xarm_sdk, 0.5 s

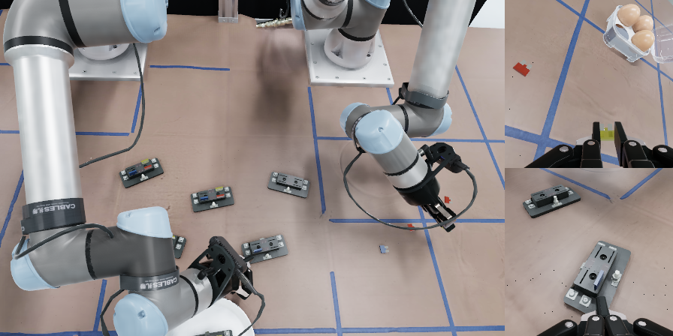R 654 53 20, -48 56 -68, 76 65 0, 0. L 586 486 73, 35 68 -65, 80 14 58, 16. Camera 871 14 798, -50 6 -86, 2 100 6
right.set_servo_cartesian([653.6, 52.6, 20.2, -180.0, -47.2, 130.6])
right.set_gripper_position(0)
left.set_servo_cartesian([586.4, 486.3, 72.9, 138.2, -30.0, 123.9])
left.set_gripper_position(157)

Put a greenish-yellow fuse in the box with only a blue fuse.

right.set_servo_cartesian([653.6, 52.6, 20.3, -180.0, -47.2, 130.6])
right.set_gripper_position(4)
left.set_servo_cartesian([586.0, 464.5, 104.3, 136.7, -5.0, 136.9])
left.set_gripper_position(0)
